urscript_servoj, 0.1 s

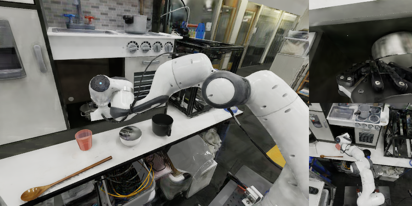R joints 11 53 19 -67 -69 138 79, 841 274 127, 67 -22 -71, 30 95 -2, 6. Camera 91 537 585, 66 -58 -48, -63 -77 8
servoj([0.1907, 0.9254, 0.3285, -1.1739, -1.2021, 2.4014, 1.3863])
rq_move(238)

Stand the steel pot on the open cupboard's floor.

servoj([0.1966, 0.9453, 0.3285, -1.1403, -1.2001, 2.3885, 1.3681])
rq_move(255)
